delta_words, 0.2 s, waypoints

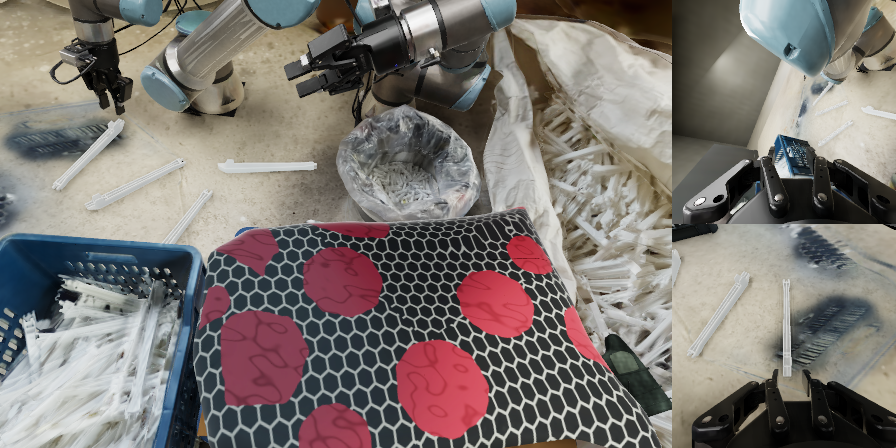R -510 778 831, -9 97 -22, -92 0 40, 41. L -33 441 544, -92 35 -19, 26 88 39, 53. Camera 842, 5 84 54, 100 -6 0

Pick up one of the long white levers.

R left 1 down 6 near 5 tipaway 0 open 1 L right 0 tipaway 0 close 1
